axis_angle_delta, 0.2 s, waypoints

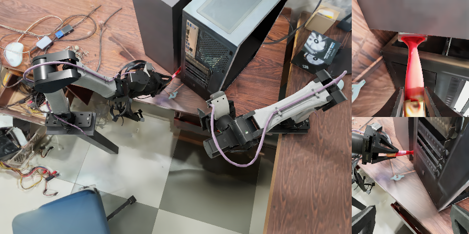R -5 -117 222, 77 39 -51, 46 -89 0, 74. L 165 37 91, 48 -77 -42, 24 -34 91, 19. Camera -287 -6 979, 30 1 -95, 1 -100 -1

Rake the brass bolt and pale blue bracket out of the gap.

right position: 0.0 0.0 0.0; gripper: 7.5
left position: 0.2 -0.2 -0.3; rotation: -0.24 -0.58 -0.78 1.3; gripper: 0.0
